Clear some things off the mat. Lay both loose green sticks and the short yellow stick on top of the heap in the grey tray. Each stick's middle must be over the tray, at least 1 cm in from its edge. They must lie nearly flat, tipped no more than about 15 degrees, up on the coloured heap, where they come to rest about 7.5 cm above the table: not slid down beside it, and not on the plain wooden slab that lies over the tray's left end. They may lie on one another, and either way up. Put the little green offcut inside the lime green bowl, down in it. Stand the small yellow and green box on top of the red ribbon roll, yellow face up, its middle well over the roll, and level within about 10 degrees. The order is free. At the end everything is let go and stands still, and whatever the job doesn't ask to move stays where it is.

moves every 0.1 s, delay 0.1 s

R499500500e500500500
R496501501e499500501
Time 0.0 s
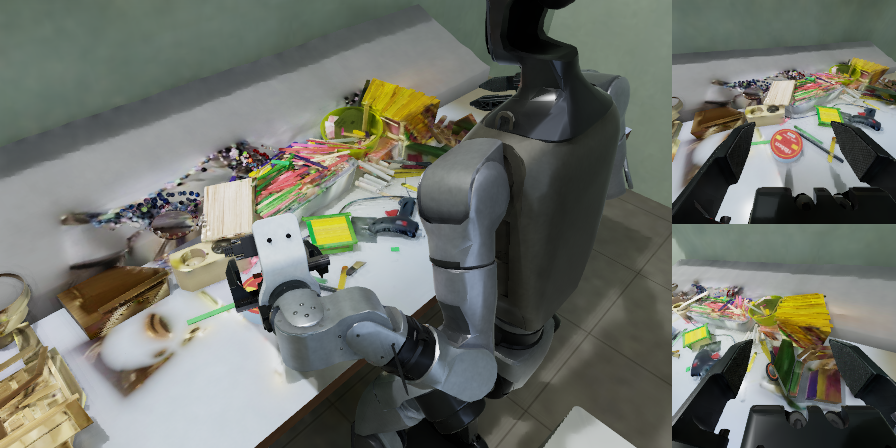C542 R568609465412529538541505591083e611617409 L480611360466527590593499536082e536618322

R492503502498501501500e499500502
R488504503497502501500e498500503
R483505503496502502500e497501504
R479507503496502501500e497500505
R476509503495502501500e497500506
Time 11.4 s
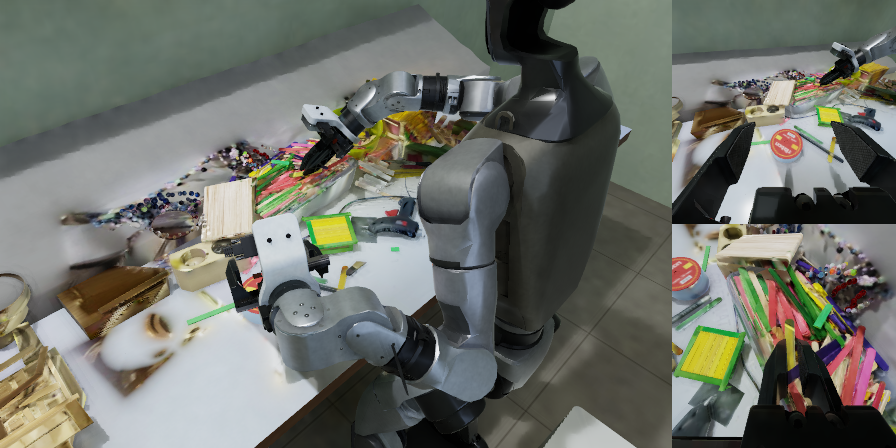C542 R486633432430567475460492591010e562597437 L480611360466527590593499536082e536618323

R498497504502501501513
R498497504502501501511
R498497503
R498497502
R498497501
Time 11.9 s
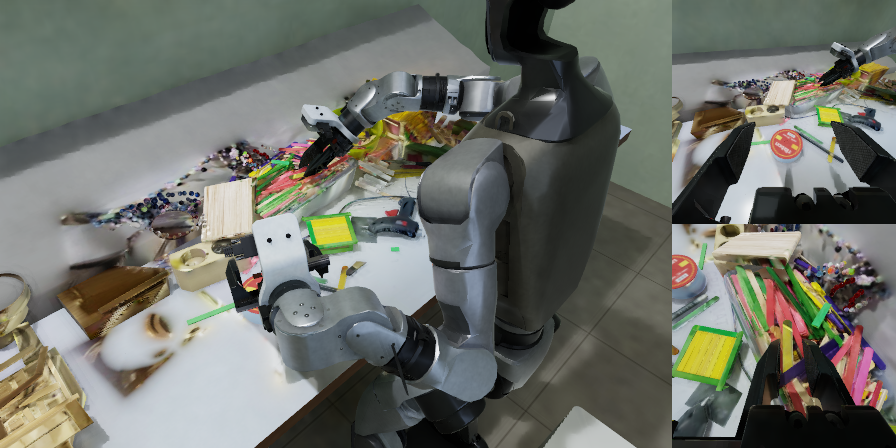C542 R486633432430567477461491592022e562597437 L480611360466527590593499536082e536618323

R499497501
R499498500
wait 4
R503495498503495497506
R505490496505491495506
R515495489508485492500
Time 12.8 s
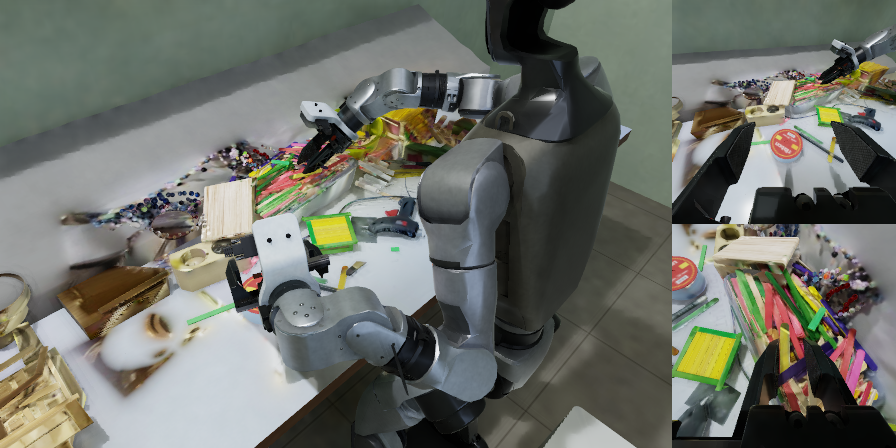C542 R485631432430568476459489590026e562595437 L480611360466527590593499536082e536618323

R525504483510483490500
R530509480511482489500
R530509477511481489500
R529509479511482489500
R529510480511482489500
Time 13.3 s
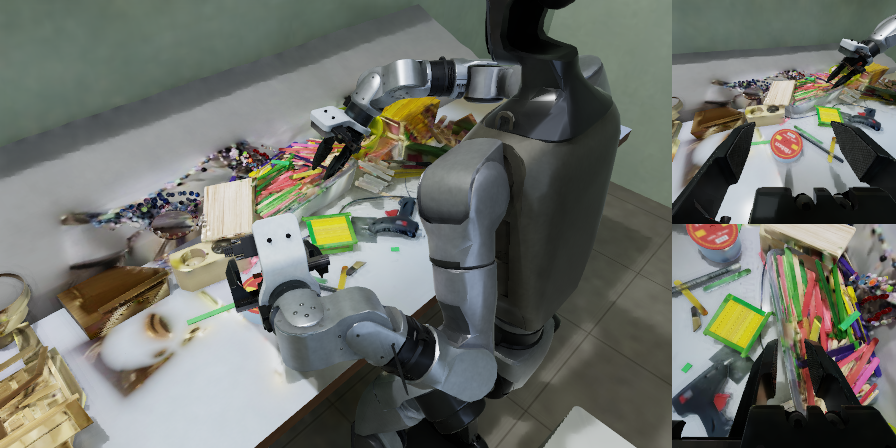C542 R497631424449581471433483572027e564590440 L480611360466527590593499536082e536618323

R528511481511482489500
R528512482511482489500
R529513482511482489500
R530514483512483489500
R531515482512483489500
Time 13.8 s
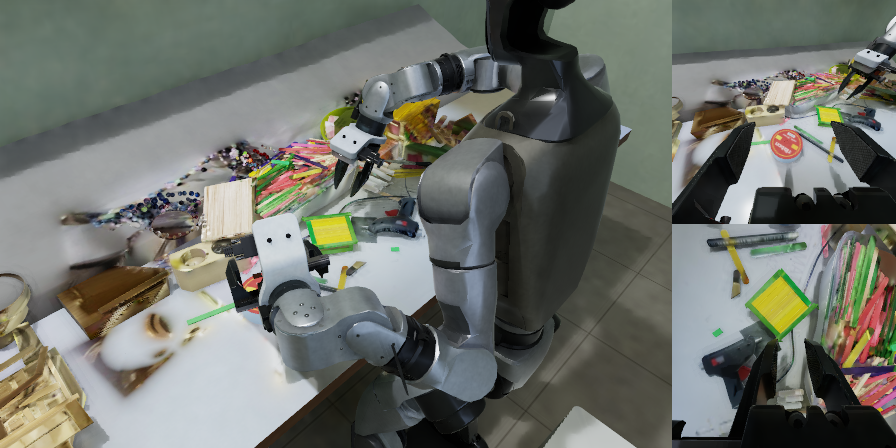C542 R508635415469592474413484547027e563586441 L480611360466527590593499536082e536618323

R531517482511483489500
R531518481511483489500
R529518484511484490500
R521513489508489493500
R518512492507491493500
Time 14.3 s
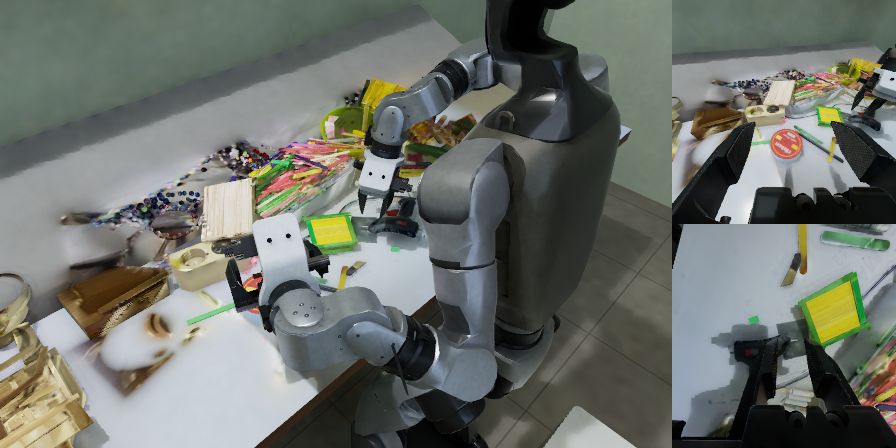C542 R519640407486598483403490523027e560584439 L480611360466527590593499536082e536618323

R516511493506492494500
R516510493506491494500
R514509495505493495500
R509507498503496497500
R507506498503498497500
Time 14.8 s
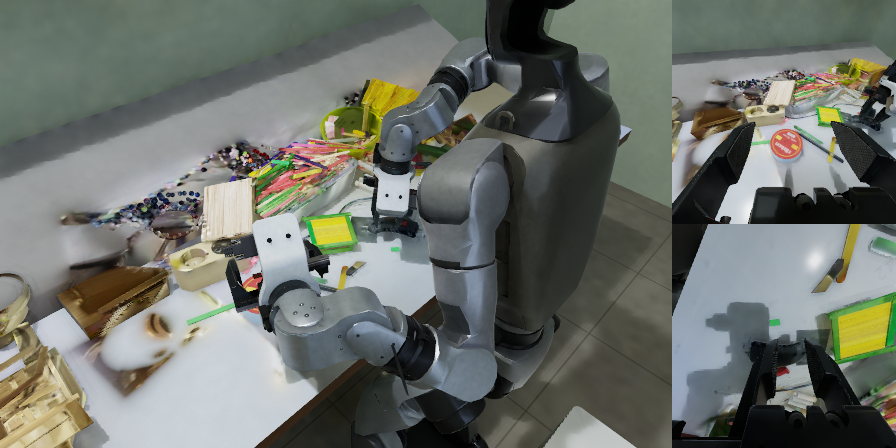C542 R525643404494599490401495509027e556584437 L480611360466527590593499536082e536618323

R506506498503498497500
R507506497503497497500
R508506498503496497500
R508506498503496497500
R507505498503497497500
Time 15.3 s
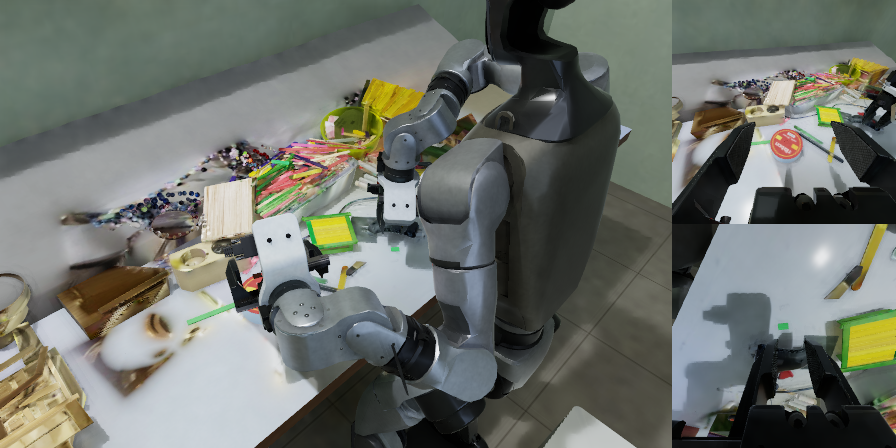C542 R528645402498600494400498503027e554584436 L480611360466527590593499536082e536618323

R505504500502499498500
R503503501
R502503501
R501503502
R501503501
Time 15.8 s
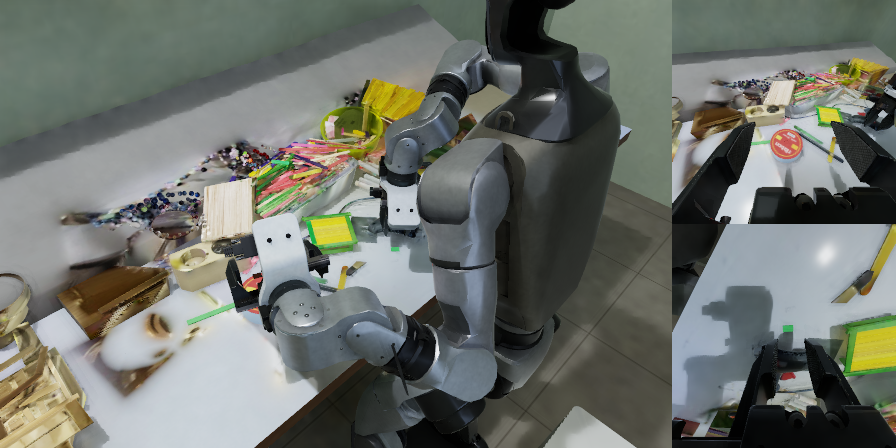C542 R529645401500600495400500501027e553584435 L480611360466527590593499536082e536618323

R501503501
R501502501
hold
hold
hold
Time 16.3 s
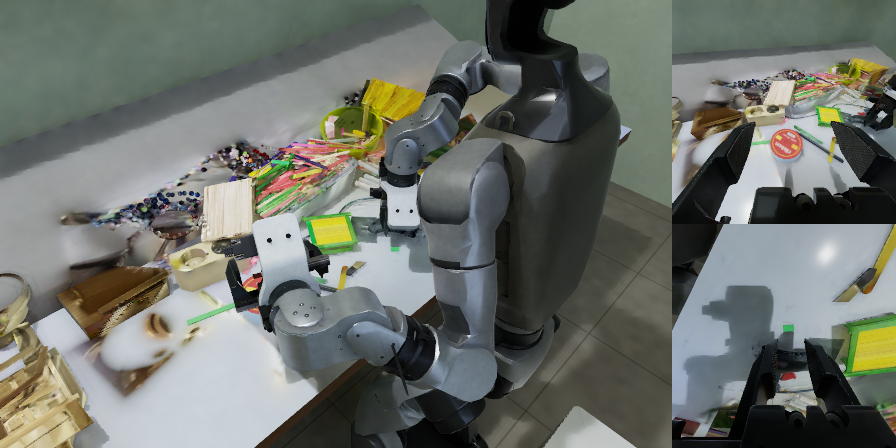C542 R529646402500600495400500502027e553584435 L480611360466527590593499536082e536618323

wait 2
R502508499500496499500
R505516499500492499500
R504518499500493500500
R502516499500496500500
R500513499
R500513499
